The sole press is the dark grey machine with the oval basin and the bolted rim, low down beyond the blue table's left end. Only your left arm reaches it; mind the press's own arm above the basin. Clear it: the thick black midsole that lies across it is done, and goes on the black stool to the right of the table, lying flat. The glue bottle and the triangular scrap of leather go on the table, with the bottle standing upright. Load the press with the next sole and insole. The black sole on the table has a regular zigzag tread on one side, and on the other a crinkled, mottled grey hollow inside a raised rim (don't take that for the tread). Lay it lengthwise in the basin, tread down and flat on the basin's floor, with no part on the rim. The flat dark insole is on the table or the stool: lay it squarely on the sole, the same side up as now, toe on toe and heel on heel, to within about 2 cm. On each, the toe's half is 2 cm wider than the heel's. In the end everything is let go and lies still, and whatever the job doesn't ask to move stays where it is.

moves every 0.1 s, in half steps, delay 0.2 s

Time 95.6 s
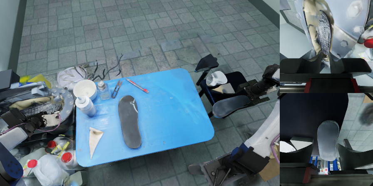C562 R659706347510599506530503404086 L363697316485576563520565427024

R477558467488504508500 L482454487505496505500
R475558467486504508500 L482456487505496505500
R476558465486504508460 L482458487505494505500
R475558467486504508460 L482456487505494505500
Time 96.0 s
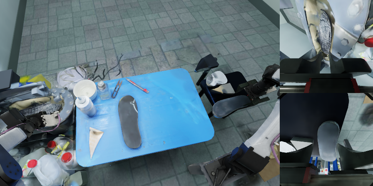C562 R659706348510599506530503405086 L362696316484576563520565427024

R476558465486504508460 L480456486505494505500
R476558465486504508460 L480454486505494505500
R475558467486504508461 L480454488505494505500
R475558467486504508481 L480454488505494505500
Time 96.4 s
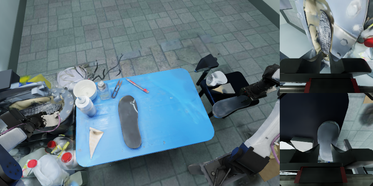C562 R659706348510599506530503405029 L362696316485576563520565427024

R476558465486504508500 L480454488505494505500
R476558465486504508500 L480454488505494505500
R475558467486504508500 L480454488505494505500
R476558465486504508500 L481460491505494505500
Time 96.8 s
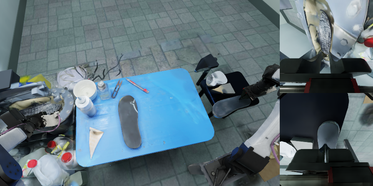C562 R659706348510599506529503404000 L362696316484576563520565427024

R476558465486504508500 L489474494
R475558467486504508500 L497496495
R476558465486504508500 L501506494
R476558465486504508500 L501508494
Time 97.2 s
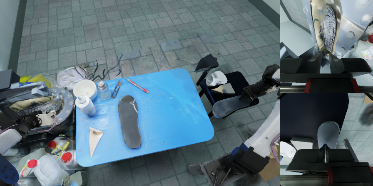C562 R659706348510599506529503404000 L360689316481573565519568429024

R476558465486504508500 L501506494
R476558465486504508500 L501506494
R475558467486504508500 L501506494
R479550470488502508500 L501504496
R487530481493502505500 L499504496
R487530481493500505500 L499504496
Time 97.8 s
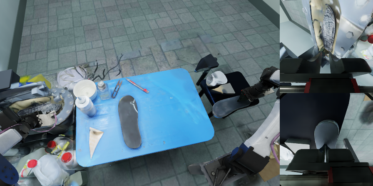C562 R658709346509600504529502404000 L360690315482574565519568429024

R487530481493500505500 L499504496
R487530481493500505500 L499504496
R487530481493500505500 L499504496
R487530481493500505500 L499504496
R487528481493500505500 L498504498
R487528481493500505500 L498502498
R487528481493500505500
R487526481493502505500
R487526481493500505500
R494502491493500505500
R498476500493500505500
R500468502495500503540
R503464505500500498540
R512458514507500495540
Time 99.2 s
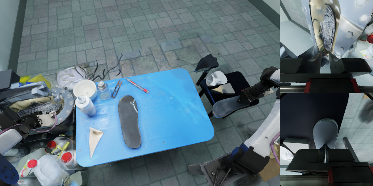C562 R656709344506600501529499404006 L360690315481574565520567429024

R510452512507500495540
R510458512507500495540
R512466514507500493523
R513466517507500493506
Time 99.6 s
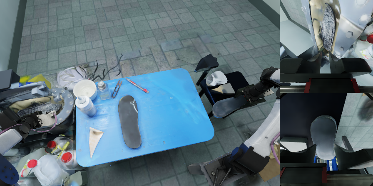C562 R656709343505600499529498404072 L360690315481574565520567429024

R514470515507500493500
R513476517507500493500
R513482517507500493500
R512480514507500493500
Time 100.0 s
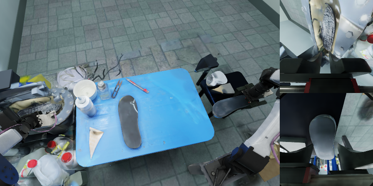C562 R655709343505600499528497404086 L360690315481574565520567429024

R510480512505500495500
R508478510505500497500
R510476512505500495500
R510476512505500495500
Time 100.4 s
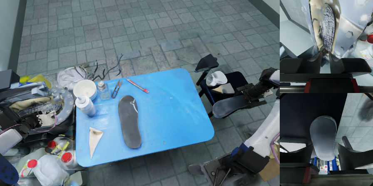C562 R656710343505600500528498404086 L360690315481574565520567429024

R510476512505500495500
R510476512505500495500
R510476512505500495500
R510476512505500495500
R510478512505500495500
R510478510505500497500
R508480510
R506484509
R506484509
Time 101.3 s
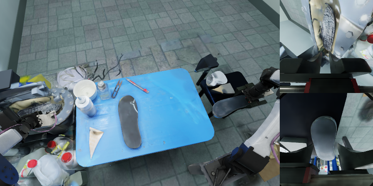C562 R656709344506600500528499404086 L360690315481574565520567429024

R507484507
R507484507
R507484507
R507484507
R506484509
R507486507
R505490505
R503492505
R503494505
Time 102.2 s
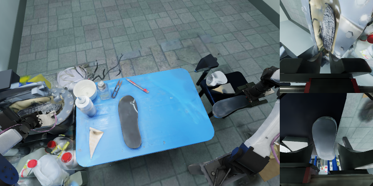C562 R656708344507600501528499404086 L360690315481574565520567429024

R503494505
R504494503
R503498505
R503502505
R505504505
R505510505
R505512505
R503516505
R502520502
R502524500
R500526498
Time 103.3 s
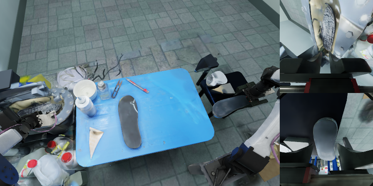C562 R657708345507600502528500404086 L360690315481574565520567429024

R499528496
R497532495
R497534493
R496538491
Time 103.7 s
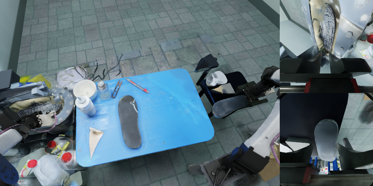C562 R658708346508600504528501404086 L360690315481574565520567429024

R494540491495500503500
R494544489493500503500
R490546486493500505500
R491548484493500505500
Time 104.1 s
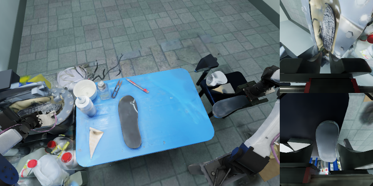C562 R658708347509599505528502404086 L360690315481574565520567429024

R489550484493500505500
R487550481491500506500
R485552479491500506500
R487554479491500506500
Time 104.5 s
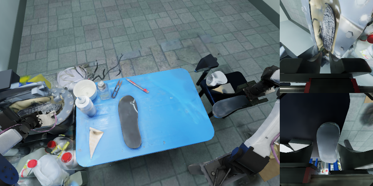C562 R659709348510599506528503404086 L360690315481574565520567429024

R487554481491500506500
R485556481491500506500
R487558481491500506500
R487560481491500506500
R500500500500500500500
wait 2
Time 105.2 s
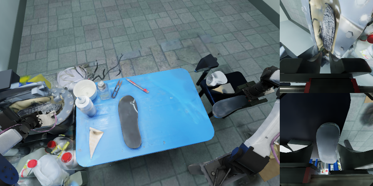C562 R659709347510599506528503404086 L360690315481574565520567429024

R500504500
R503494505502500498500
R506484509505500497500
R508478512505500497500
R510472514507500495500
R504478509504500499500
R498488500500500500500
R497496495
R493504493495500503500
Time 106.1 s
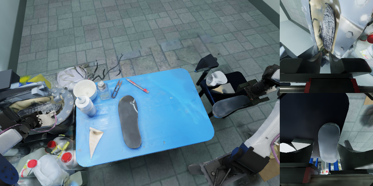C562 R660707349512599508528504404086 L360690315481574565520567429024

R490508488495500505500
R490512488495500505500
R490516488493500505500
R490514488493500505500
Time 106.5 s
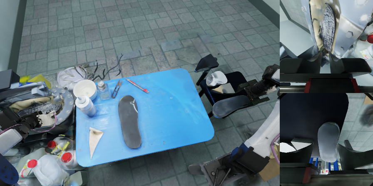C562 R659706348511599507528504404086 L360690315481574565520567429024

R492514488495500505500
R493514493
R493514493
R493514493
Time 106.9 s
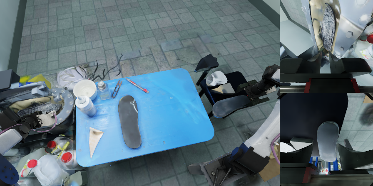C562 R659706348511599506528503404086 L360690315481574565520567429024

R493514493
R493514493
R493514493
R495514495
R495514495
R497514495
R497514495
R497514495
R497514495
R495514495
R494512497
R496512497
R496508499
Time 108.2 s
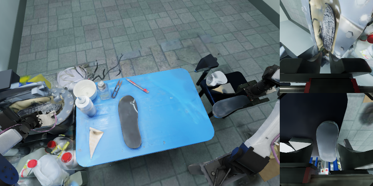C562 R659707347510599506528503404086 L360690315481574565520567429024

R496508499
R498508500
R498508500
R498508500
R498508500
R498508500
R498506500
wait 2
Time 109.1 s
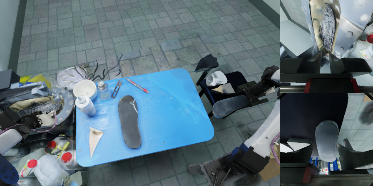C562 R658708346509599505528502404086 L360690315481574565520567429024

hold
R502504502
R500510500
R498512500
R498514498498500500500
R497518495498500502500
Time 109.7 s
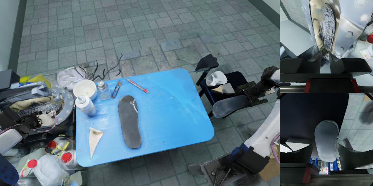C562 R658709346509600504528502404086 L360690315481574565520567429024

R497518495
R497516495498500502500
R496514497
R498512498498500500500
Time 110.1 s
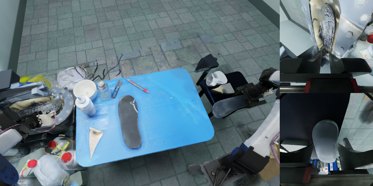C562 R657711345507600503528500404086 L360690315481574565520567429024

R497514495
R497516495498500502500
R495518493
R494522491496500501500
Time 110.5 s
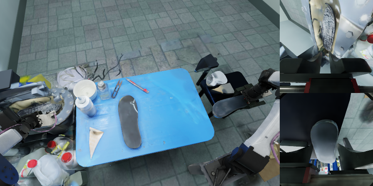C562 R657712344507600502528500404086 L360690315481574565520567429024

R492528488494500501500
R500500500500500500500
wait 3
R498502500
R498504498
R498504498500500500460
R498504498498500500460
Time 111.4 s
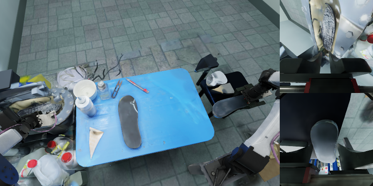C562 R657712344506600502528500404086 L360690315481574565520567429024

R498504498498500500460
R498504500500500500460
R498504500500500500460
R496504499500500500460
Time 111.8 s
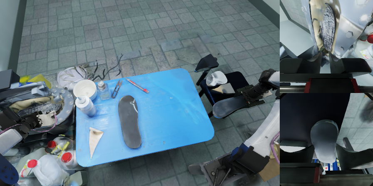C562 R657712344506600502528500404073 L360690315481574565520567429024

R498504500
R498504500
R498504500
R498504500
R498504500
R498504500
R498504500
R496504499
R498464500 L533472484502506500536
R496424497 L563444467502512500536
R500388502 L591418458504518503520
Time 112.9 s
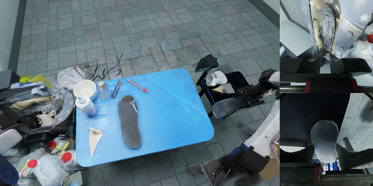C562 R657712344506600502528500404073 L360690314481574565520567429032

R506352513507498495490 L598398465509522506500
R507342528515492495490 L600412477509524506500
R498348532519486495490 L597438481506524503500
R487362528518480499490 L591458480504520503500
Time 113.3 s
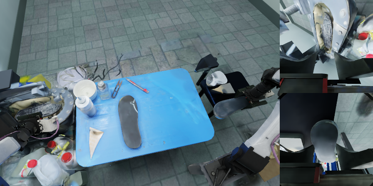C562 R653704340501600495528495404073 L372678307484573567515568429060

R490398523516482499490 L564476483502514500500
R476404520516478501490 L562474485502514500500
R458400517518472503490 L566472482502516500500
R443386512517466507490 L583466478502518500500
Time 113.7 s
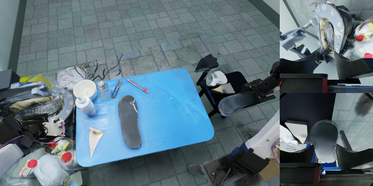C562 R652690340499600498534498406073 L384670304490571570508570429060

R453400512517472505490 L568472486500516500500
R447412503515472507490 L568476484500516500500
R434420492513472508490 L573480479500516500500
R419418485512468512490 L586478473498518500500
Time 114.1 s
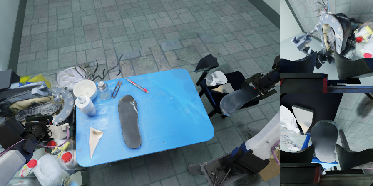C562 R646680341496600502544504410073 L393664302493570571502572430060

R434424496513472508490 L568480482500516500500
R434426496515472509490 L568480482500516500500
R427430489514472511490 L573484477498516500500
R412428482512468512490 L587482471498520498500
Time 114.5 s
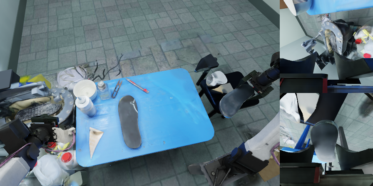C562 R636672340489599503556509417073 L404659300498569573496573431060

R429436489513474508490 L567484480500516500500
R427438489515474509490 L567486480500516500500
R420442483512474510490 L573490477498518500500
R409440477512470514490 L585486471496520499500
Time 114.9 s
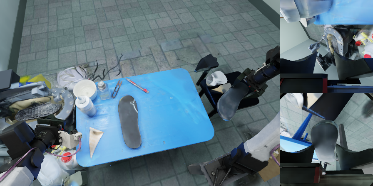C562 R626667338484599503564513425073 L413654297504568573490573433060

R426446484512476512490 L565488477498516500500
R424448484514476513490 L565488479498516500500
R418450479512474512490 L570494474496518499500
R405448477512470514490 L583490470496520499500
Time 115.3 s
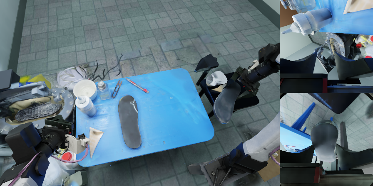C562 R614663335477597503573519434073 L425649295510568573483573434060

R422452482512476512490 L561492477498516500500
R424456480512478512490 L561494477498516500500
R419458475512476514490 L566498473496516499500
R405456473512472514490 L581494470496520499500
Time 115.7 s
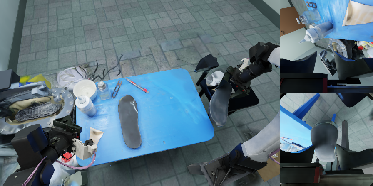C562 R602660333472596502579524444073 L436644292517567572477574437060

R423458478512476514490 L559496476496514499500
R423458476512478514490 L555498475494514501500
R418460473512476514490 L560498474494514501500
R406460469511474516490 L572488474496518501500
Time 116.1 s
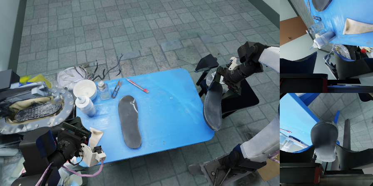C562 R590657330467594500584529454073 L447641289525567570469574440060

R423460476512478514490 L552486481500512500500
R425462476509480516490 L550484483498512502500
R419464475509480516490 L556480482498514502500
R406464471511476518490 L569472480500518502500
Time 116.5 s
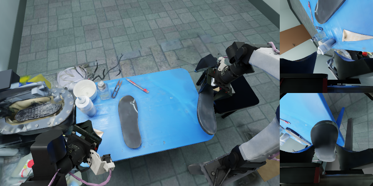C562 R579656327463593496587534465073 L457639286532568566463573443060

R423464476511482516490 L550470491504512501500
R425462474509484516490 L549470489502512500500
R419462473509482516490 L556474484500514502500
R406464469509478518490 L569468480500518502500
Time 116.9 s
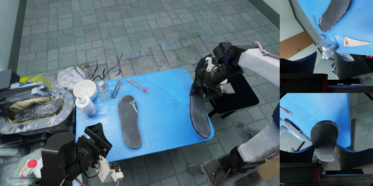C562 R566654324458591493589539477073 L468636282539569561456572447060

R423464474507484518490 L551472487502512500500
R425462474507484518490 L549472487502512500500
R419462475507482518490 L555474479500514502500
R407462473509478520490 L567468476500518502500
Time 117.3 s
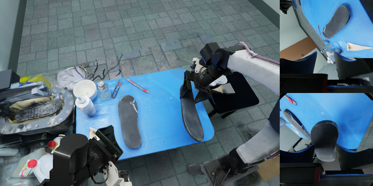C562 R554653321455589490589544488073 L479633279545569556449572452060

R422462480507484519490 L550472485502512502500
R424462484507484519490 L523484494
R415462485507484519490 L504494501
R402464480507478519490
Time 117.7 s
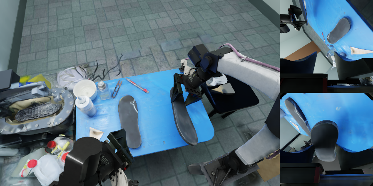C562 R543652317452587487587549499073 L488629275551569551444572458060

R422468482503484517490
R424470482501484516490
R418468481503482517490
R402466478505478519490
